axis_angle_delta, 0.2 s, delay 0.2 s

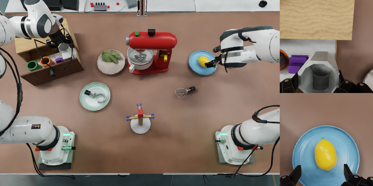R 482 -441 95, 42 25 -87, 51 -86 0, 86. L 552 512 152, -2 0 -100, 35 -93 -1, 73. Camera -106 22 1058, 36 1 -93, 0 -100 -1

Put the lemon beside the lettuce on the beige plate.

right position: 1.1 0.3 -1.4; rotation: -0.01 -0.01 1.00 5.0; gripper: 8.6
left position: 0.1 0.0 -0.3; rotation: 0.63 0.31 0.71 0.6; gripper: 3.3
